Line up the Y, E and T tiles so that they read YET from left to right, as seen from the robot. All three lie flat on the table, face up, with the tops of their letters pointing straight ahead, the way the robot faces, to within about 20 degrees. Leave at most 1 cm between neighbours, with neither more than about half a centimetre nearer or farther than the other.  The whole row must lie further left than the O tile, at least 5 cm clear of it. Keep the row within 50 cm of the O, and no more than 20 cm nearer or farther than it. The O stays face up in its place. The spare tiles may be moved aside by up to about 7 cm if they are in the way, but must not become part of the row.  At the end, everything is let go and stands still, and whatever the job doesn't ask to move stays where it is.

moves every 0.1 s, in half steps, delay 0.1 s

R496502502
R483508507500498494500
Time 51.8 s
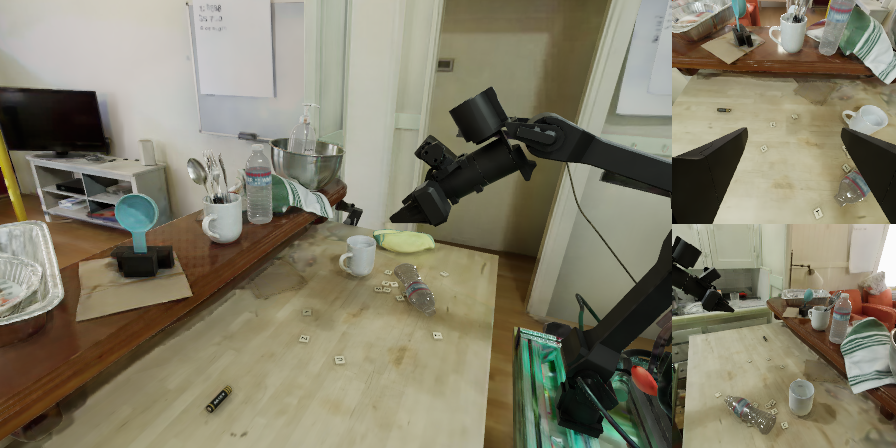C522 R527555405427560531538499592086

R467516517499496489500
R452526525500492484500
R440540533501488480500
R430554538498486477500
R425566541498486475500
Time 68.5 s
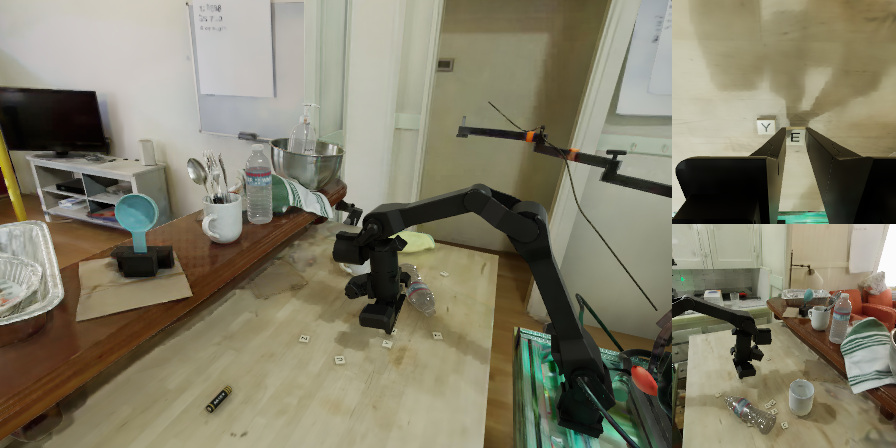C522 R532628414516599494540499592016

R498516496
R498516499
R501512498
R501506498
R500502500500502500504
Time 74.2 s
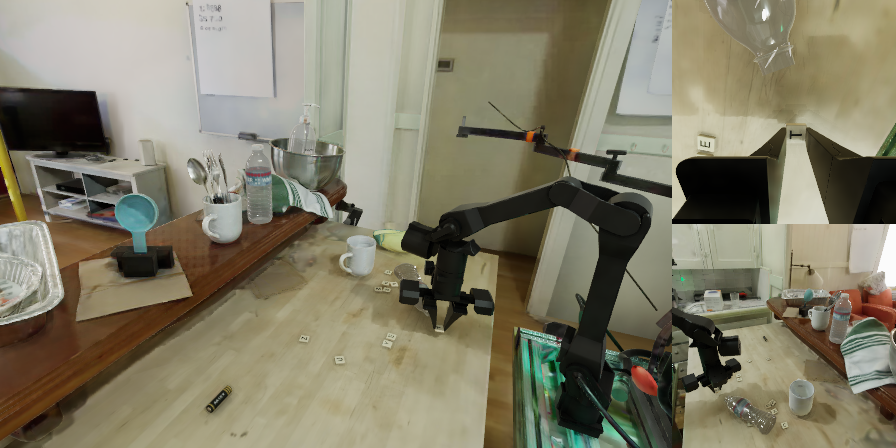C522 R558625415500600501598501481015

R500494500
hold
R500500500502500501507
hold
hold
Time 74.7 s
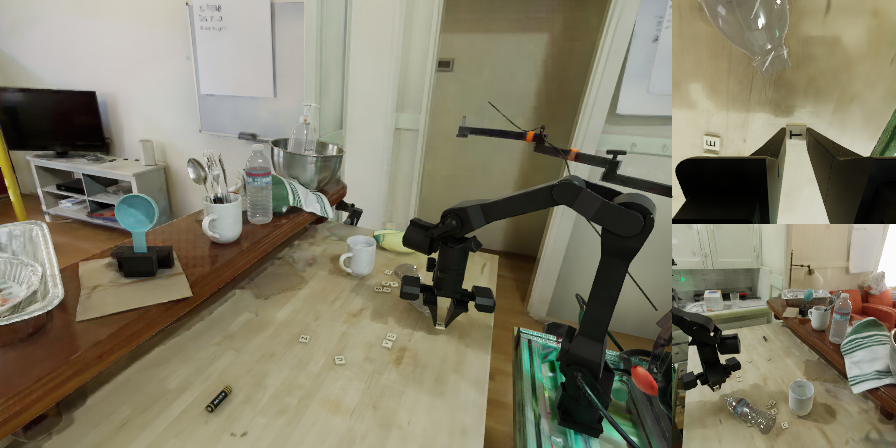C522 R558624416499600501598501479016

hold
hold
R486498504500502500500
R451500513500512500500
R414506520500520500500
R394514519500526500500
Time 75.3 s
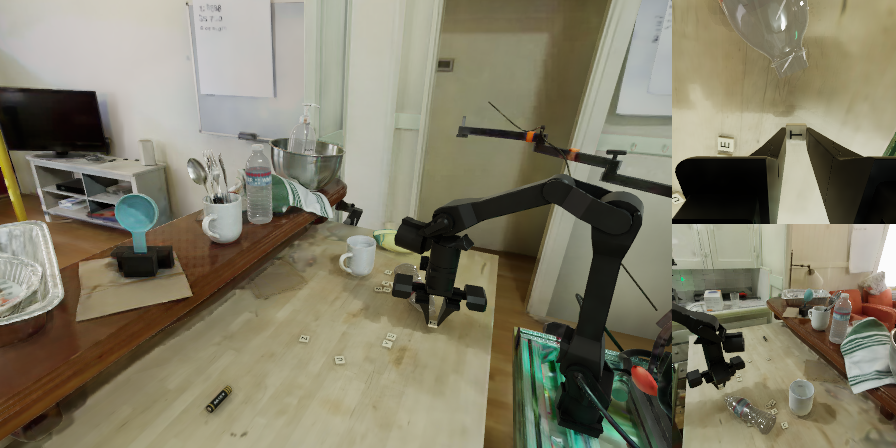C522 R550624418499600501596502472016

R397518512499524502500
R431516506500518500500
R469508502500508500500
R494504500
hold
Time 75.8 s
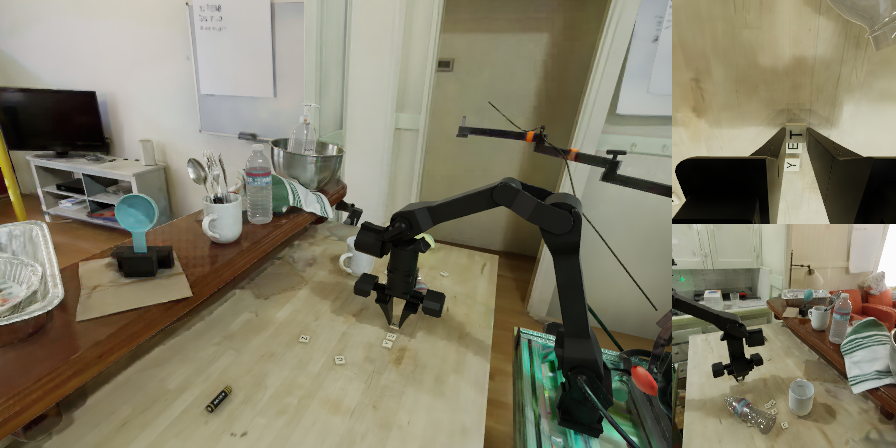C522 R535627419499600501592501461016

hold
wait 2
R500506500
R499512502
R500516500
R500518500
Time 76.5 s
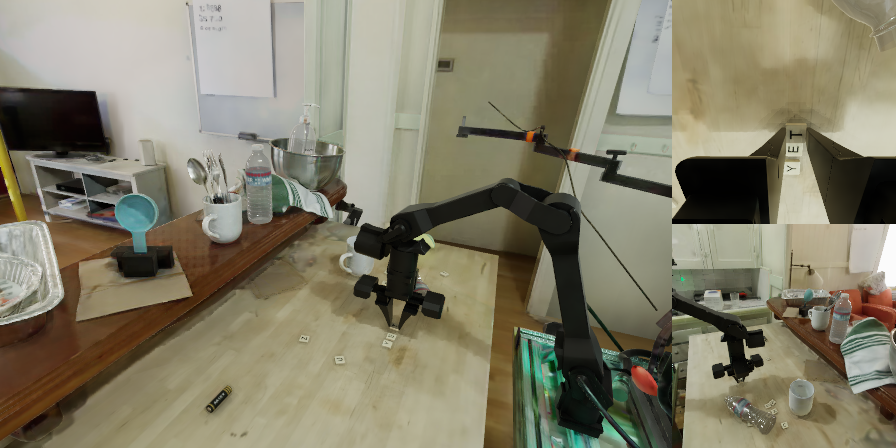C522 R535629419499600501592501461016

R500512500
R500506500
R500502500500502500514
R500500500500502500507
hold
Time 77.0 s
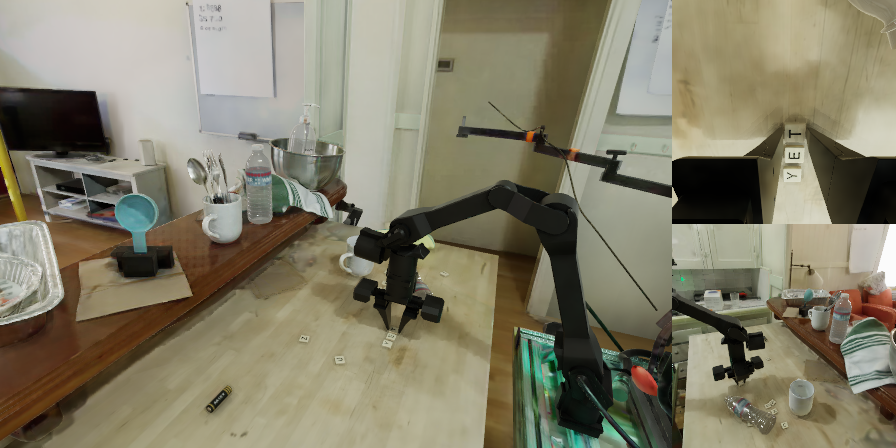C522 R535631419499600501592501460028

R500498500
R501490498500500500512
R501482498500500500507
R500472500500500500540
R499470502500500500538
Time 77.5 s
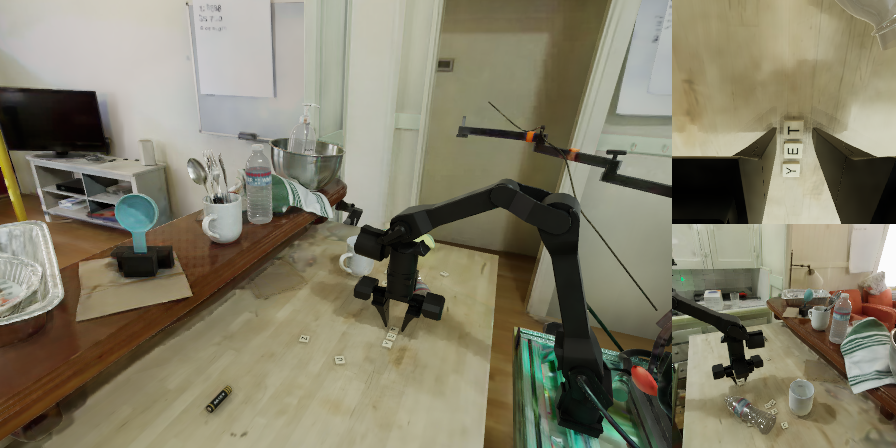C522 R535628419499600501592501460045

R500468500500500500525
R500470500
R501468498
R501470498
R500468500
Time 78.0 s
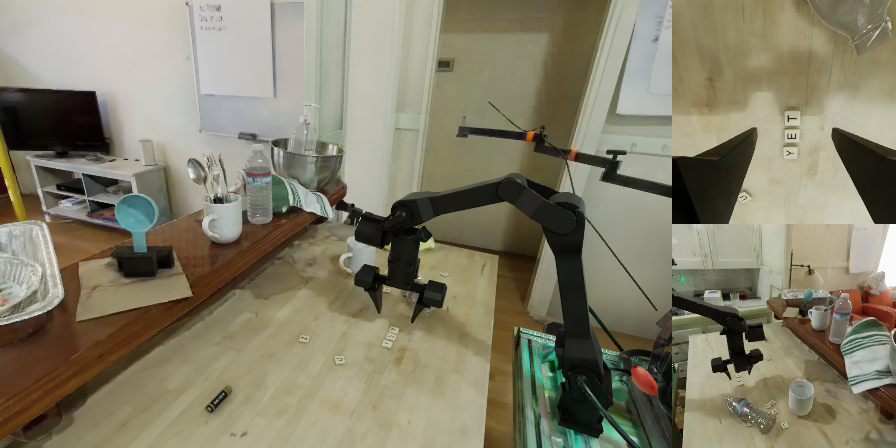C522 R535620419500600501592501460069

R500476500
R500488500
hold
hold
hold
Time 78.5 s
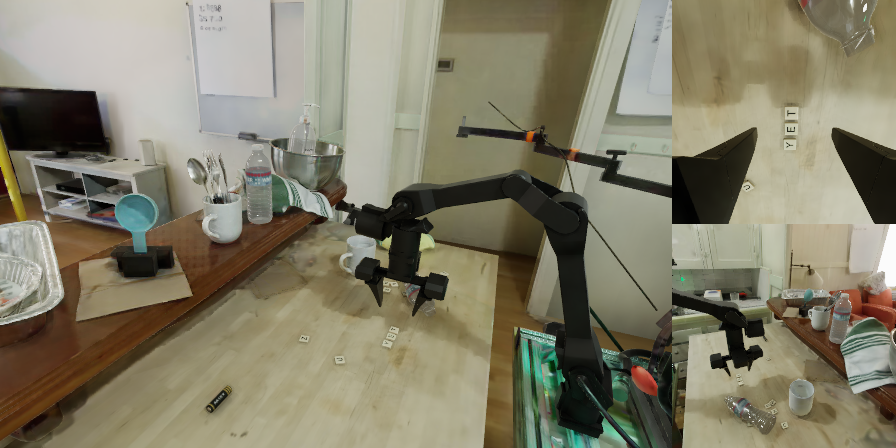C522 R535617419499600501592501460069

hold
hold
hold
hold
hold
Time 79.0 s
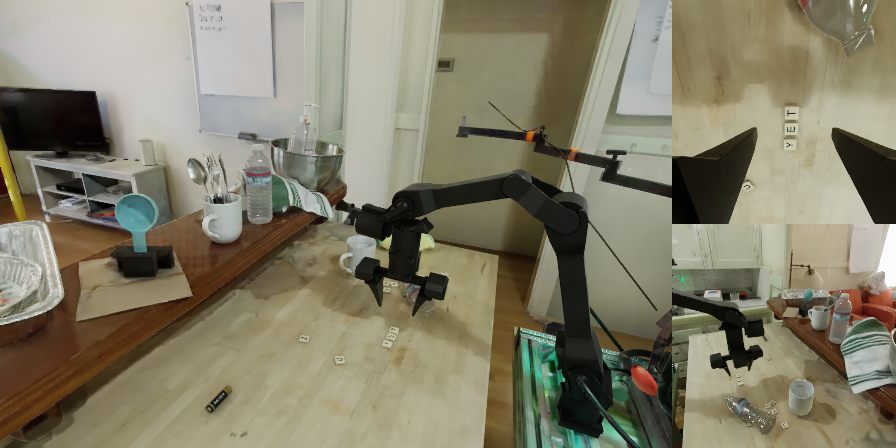C522 R535617419499600501592501460069

hold
hold
hold
hold
hold
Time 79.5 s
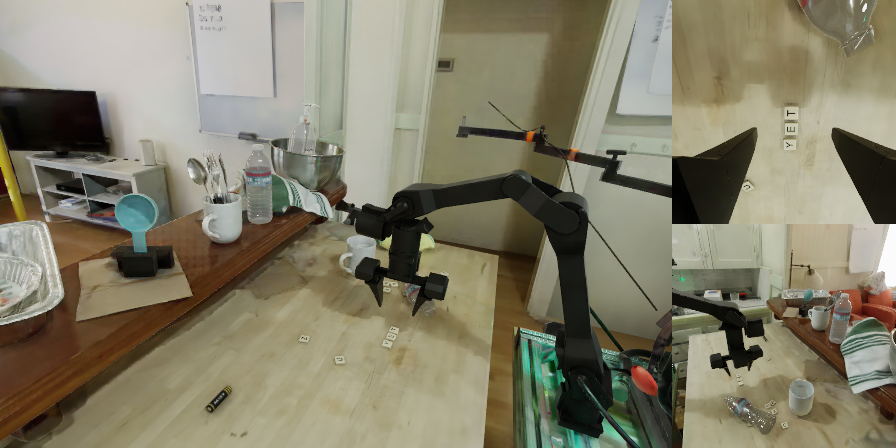C522 R535617419499600501592501460069

done
